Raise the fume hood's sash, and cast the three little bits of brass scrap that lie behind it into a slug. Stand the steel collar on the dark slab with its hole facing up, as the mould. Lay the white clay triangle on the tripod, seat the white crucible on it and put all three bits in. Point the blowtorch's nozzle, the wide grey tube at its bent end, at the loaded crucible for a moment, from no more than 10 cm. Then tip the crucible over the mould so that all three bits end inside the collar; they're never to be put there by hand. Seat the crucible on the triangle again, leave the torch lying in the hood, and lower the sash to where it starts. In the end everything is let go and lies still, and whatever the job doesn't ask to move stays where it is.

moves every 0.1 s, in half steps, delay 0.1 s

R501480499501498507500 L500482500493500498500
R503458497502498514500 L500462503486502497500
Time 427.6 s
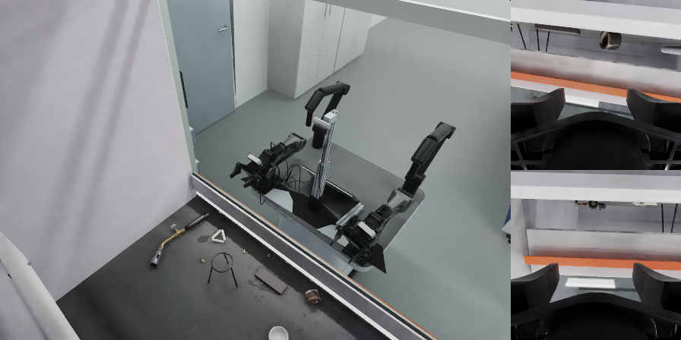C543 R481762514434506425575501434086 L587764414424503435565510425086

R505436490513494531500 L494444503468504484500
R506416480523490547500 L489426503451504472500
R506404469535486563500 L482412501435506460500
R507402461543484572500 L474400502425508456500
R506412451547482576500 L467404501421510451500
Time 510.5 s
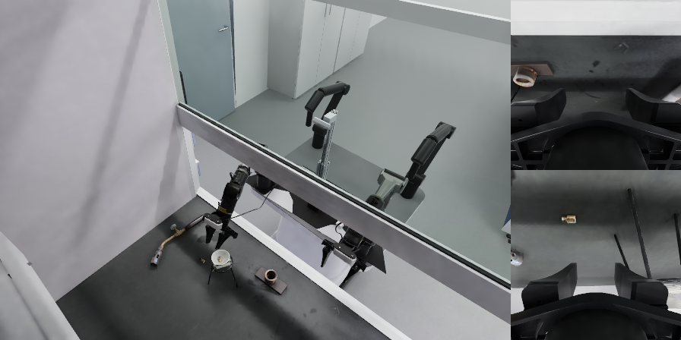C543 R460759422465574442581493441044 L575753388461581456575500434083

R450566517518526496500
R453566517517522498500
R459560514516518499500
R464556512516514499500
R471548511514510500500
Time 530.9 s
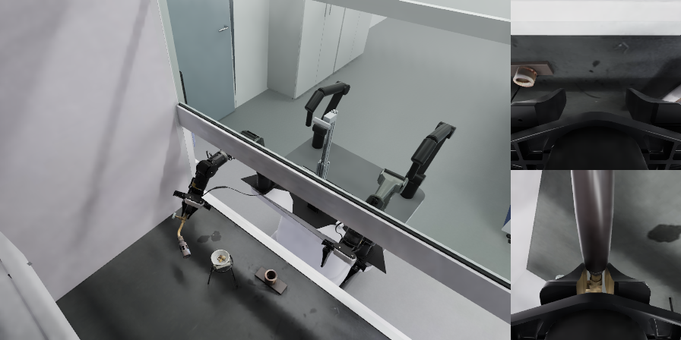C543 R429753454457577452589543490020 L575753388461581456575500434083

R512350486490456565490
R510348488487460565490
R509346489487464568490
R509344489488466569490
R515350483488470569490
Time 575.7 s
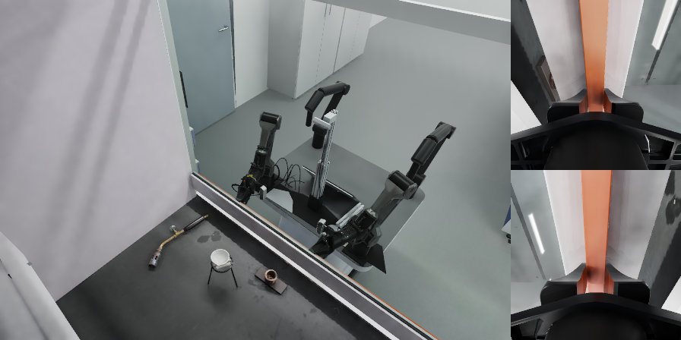C543 R485754471465499407500600498020 L555752408413501452498400502020

R499508496 L500506500
R499506496 L500506500
R499506496 L500506500
R499508496 L500506500
R499508496 L500506500
R499508496 L500506500
R499506496 L500504500
R499506496 L500504500
R499508496 L500504500
R499508496 L500504500
R499506496 L500504500
R499506496
R499506496
R499508496
R499506496
R499506496
R499506496504500499540 L500500500500500500540
R499506496504500499540 L497498500499500501540
R501498501504500499540 L501486501499500501540
R504484510501500499539 L504460504497500506539
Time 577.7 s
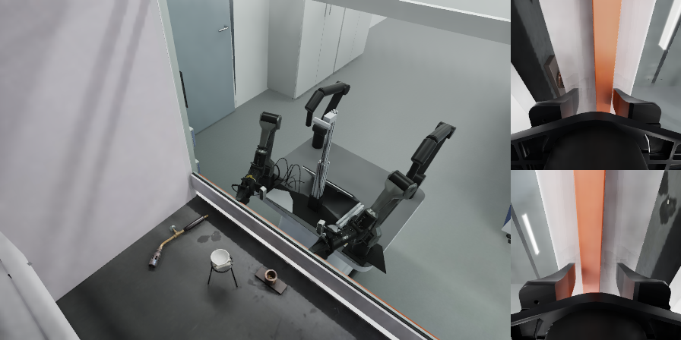C543 R485755471464503407502600502055 L555756408413506452493400500054

R511472529504500499524 L521444513498500504525
R517462544506500497510 L535432519498500504511
R522470559510500496500 L547442527501500499500
R525480564514500495500 L556458530506500494500
R521498554514502495500 L550476527504500493500
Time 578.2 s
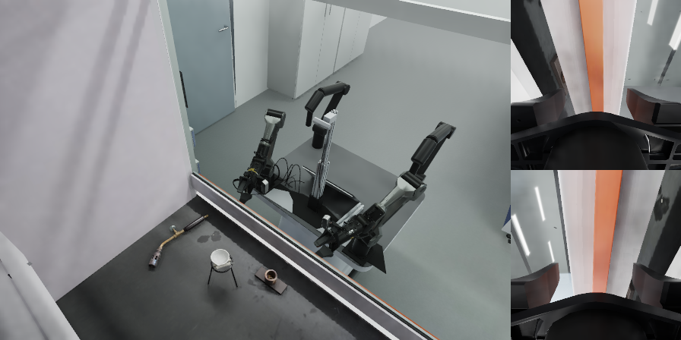C543 R488751479465511407505599510085 L563752412414515452485401495085

R516510543513502496500 L542488521503500494500
R506508524507502499500 L521484510
R503504511 L507476502497500508500
L499468499495500513500
L496466496494500511500
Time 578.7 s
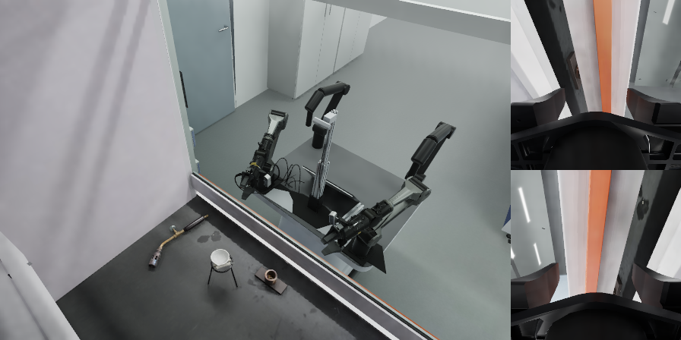C543 R490752485464518408507598517085 L568754416415522453479403492085

L494468497494500511500
L494468497494500511500
L494470497494500511500
L496474498495500510500
L499484499
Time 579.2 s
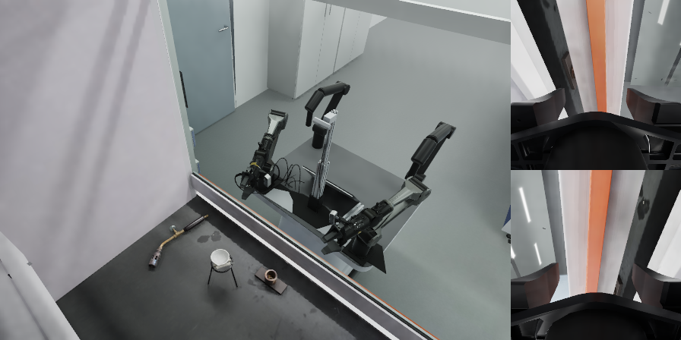C543 R490752485464517408506599516085 L568752415414519453482402494085

L499492499
hold
hold
hold
hold
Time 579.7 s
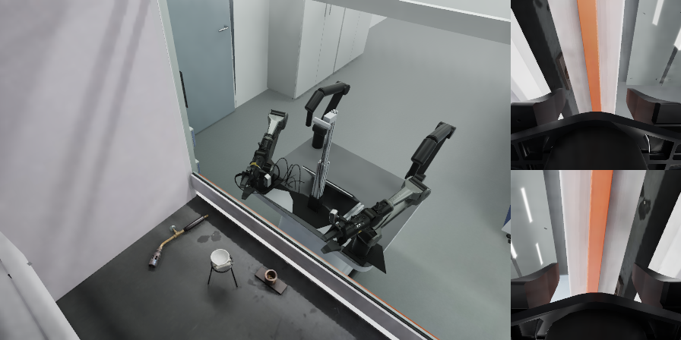C543 R490752485464517408506599515085 L568750415414516452485401495085

hold
hold
hold
hold
hold
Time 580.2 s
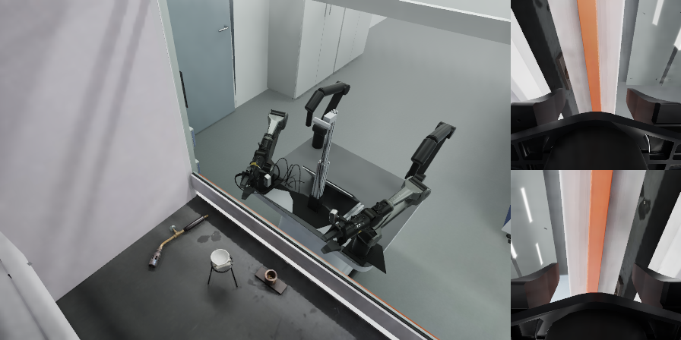C543 R490752485464517408506599515085 L568750415414516452485401495085

hold
hold
hold
hold
hold
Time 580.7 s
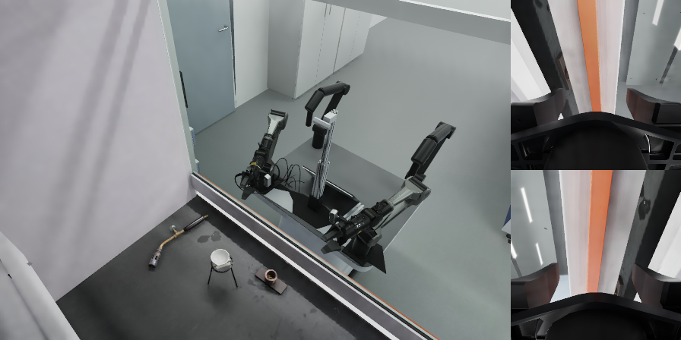C543 R490752485464517408506599515085 L568750415414516452485401495085

done
